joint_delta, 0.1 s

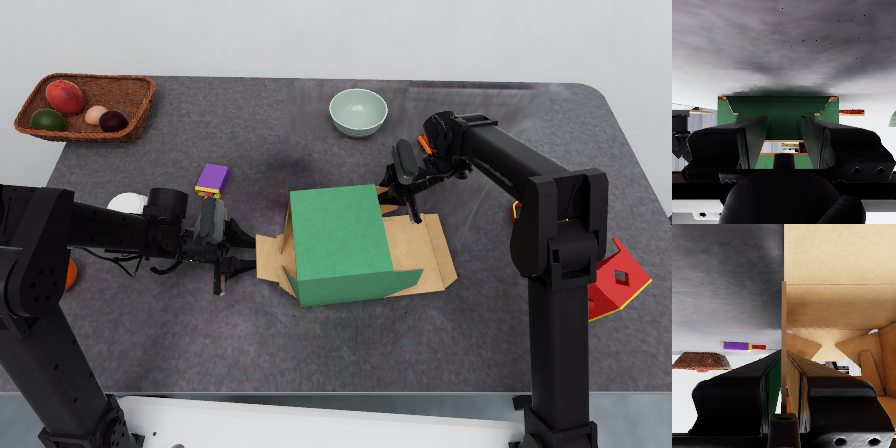R joints 10 137 112 -59 -52 -84, 439 -75 70, -12 78 -61, -99 -15 1, 3. L joints -2 111 48 -5 61 66, 328 137 39, 12 -88 -45, 99 14 -1, 36. Camera -18 5 717, 53 -1 -85, 2 -100 3

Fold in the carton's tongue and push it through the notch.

R504498499502505506497 L453489499573474412499
